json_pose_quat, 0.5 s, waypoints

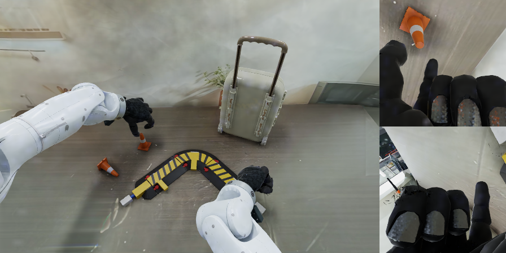R 383 -190 64, 10 -9 -99, -77 63 -14, 39, tips 0 -137 201, 3 -181 194, 3 -134 103, 12 -132 88, 23 -131 82. L 612 182 98, -18 10 -98, 85 -48 -21, 36, tips -38 139 188, -33 178 183, -32 128 99, -19 132 92, -5 139 85. Camera 79 -11 700, 67 2 -74, 0 -100 -2
{"right": {"position": [0.383, -0.190, 0.064], "rotation": [0.027, -0.428, 0.901, -0.063], "gripper": 0.039, "thumb": [0.000, -0.137, 0.201], "index": [0.003, -0.181, 0.194], "middle": [0.003, -0.134, 0.103], "ring": [0.012, -0.132, 0.088], "little": [0.023, -0.131, 0.082]}, "left": {"position": [0.612, 0.182, 0.098], "rotation": [0.091, -0.860, -0.500, 0.052], "gripper": 0.036, "thumb": [-0.038, 0.139, 0.188], "index": [-0.033, 0.178, 0.183], "middle": [-0.032, 0.128, 0.099], "ring": [-0.019, 0.132, 0.092], "little": [-0.005, 0.139, 0.085]}}

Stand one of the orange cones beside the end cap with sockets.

{"right": {"rotation": [0.028, -0.428, 0.901, -0.063], "gripper": 0.042, "index": [0.003, -0.180, 0.194]}, "left": {"position": [0.612, 0.180, 0.045], "rotation": [0.093, -0.859, -0.500, 0.054], "gripper": 0.035}}
